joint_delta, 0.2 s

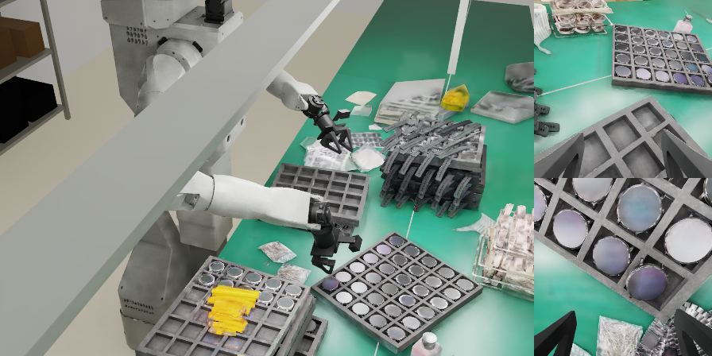R joints -64 -66 89 97 -124 -44 -32, 570 -318 123, 20 22 -96, 4 -98 -21, 76. L joints -5 52 -24 -127 59 25 -12, 492 133 232, 73 -55 -40, -52 -83 20, 59. Torso joints -273. Base. Camera 849 -1642 1337, -28 78 -56, 94 34 0

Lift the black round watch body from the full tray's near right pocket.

R500511505502448544396501 L500500500500500500500501 B500500500
